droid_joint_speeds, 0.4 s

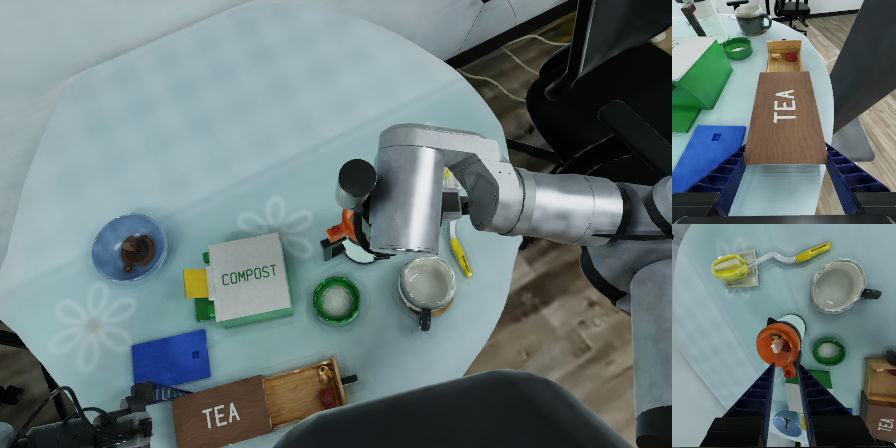R joints -70 -47 51 -111 -60 97 80, 412 -111 183, 28 -8 -96, -95 13 -29, 33. L joints -41 82 -97 -90 1 -44 64, 195 238 21, 2 -82 -57, -100 -3 0, 92. Camera 148 7 867, 37 -9 -92, -23 -97 0

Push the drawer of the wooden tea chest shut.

[0.37, -0.17, 0.17, -0.51, -0.08, -0.39, 0.19, 0.65, 0.00, 0.00, 0.00, 0.00, 0.00, 0.00, 0.00, 0.24]
